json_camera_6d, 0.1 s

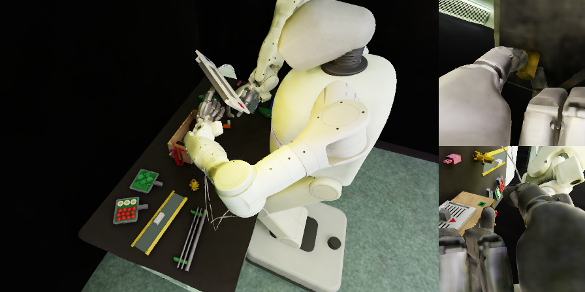R 70 -133 997, -24 92 -30, 67 -6 -74, 21, tips -30 -82 197, -26 -106 197, -15 -76 100, 4 -80 92, 22 -87 79. L -22 -221 872, 39 -84 -36, 11 -35 93, 13, tips -30 93 190, -30 115 191, -12 79 98, 5 80 91, 24 86 80. Camera 863, 0 -65 -76
{"right": {"position": [0.070, -0.133, 0.997], "rotation": [0.698, 0.381, 0.606, 0.674, -0.065, -0.736], "gripper": 0.021, "thumb": [-0.030, -0.082, 0.197], "index": [-0.026, -0.106, 0.197], "middle": [-0.015, -0.076, 0.100], "ring": [0.004, -0.080, 0.092], "little": [0.022, -0.087, 0.079]}, "left": {"position": [-0.022, -0.221, 0.872], "rotation": [0.913, 0.405, 0.042, 0.112, -0.349, 0.930], "gripper": 0.013, "thumb": [-0.030, 0.093, 0.190], "index": [-0.030, 0.115, 0.191], "middle": [-0.012, 0.079, 0.098], "ring": [0.005, 0.080, 0.091], "little": [0.024, 0.086, 0.080]}}

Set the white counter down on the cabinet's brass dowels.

{"right": {"position": [0.074, -0.149, 0.992], "rotation": [0.585, 0.374, 0.719, 0.775, 0.004, -0.632], "gripper": 0.028, "thumb": [-0.031, -0.081, 0.198], "index": [-0.027, -0.107, 0.197], "middle": [-0.015, -0.076, 0.100], "ring": [0.004, -0.080, 0.092], "little": [0.022, -0.087, 0.079]}, "left": {"position": [-0.022, -0.221, 0.873], "rotation": [0.913, 0.405, 0.042, 0.112, -0.349, 0.930], "gripper": 0.001, "thumb": [-0.030, 0.093, 0.190], "index": [-0.030, 0.114, 0.191], "middle": [-0.012, 0.079, 0.098], "ring": [0.005, 0.080, 0.091], "little": [0.024, 0.086, 0.080]}}
